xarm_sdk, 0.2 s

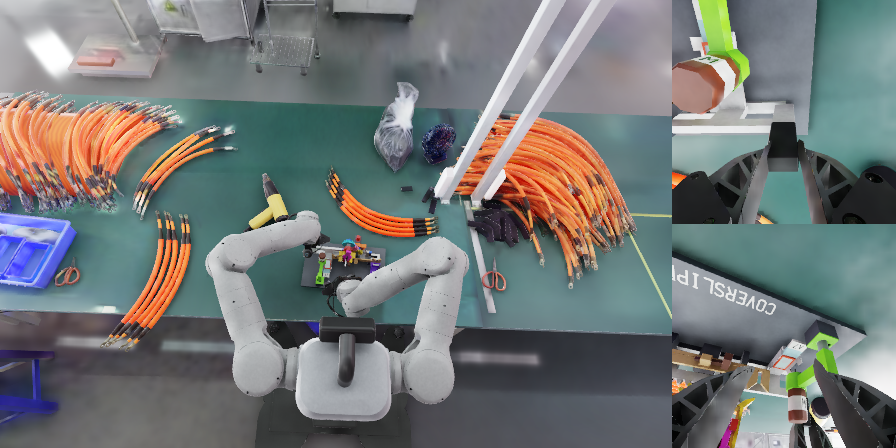R 362 22 105, 53 22 -82, -36 93 1, 59. L 518 123 99, 26 -3 -97, 8 100 -1, 25. Camera -104 26 1395, 48 0 -88, 3 -100 1
right.set_servo_cartesian([362.1, 21.8, 104.8, 179.3, 34.9, -159.0])
right.set_gripper_position(606)
left.set_servo_cartesian([518.5, 123.5, 99.2, -179.4, 15.0, 175.8])
left.set_gripper_position(255)

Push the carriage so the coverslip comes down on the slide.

right.set_servo_cartesian([362.1, 21.6, 104.8, 179.3, 34.9, -159.0])
right.set_gripper_position(609)
left.set_servo_cartesian([519.9, 139.5, 99.2, -180.2, 15.1, 176.1])
left.set_gripper_position(242)
